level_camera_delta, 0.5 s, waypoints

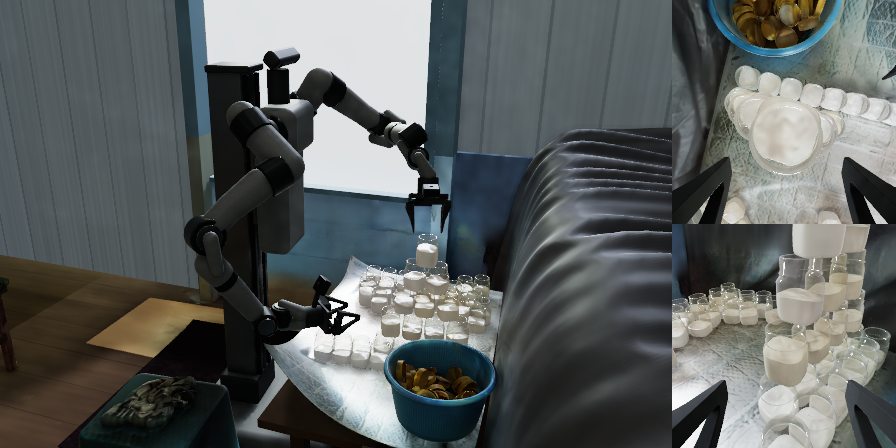R 38 799 1496, 91 8 41, 41 1 -91, 75. L 243 574 1540, -2 91 -41, -100 0 6, 70. Base. Camera 978, 0 34 94, 100 0 0

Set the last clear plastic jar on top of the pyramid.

R500500500500500500501 L505493550501499500501 B500500501
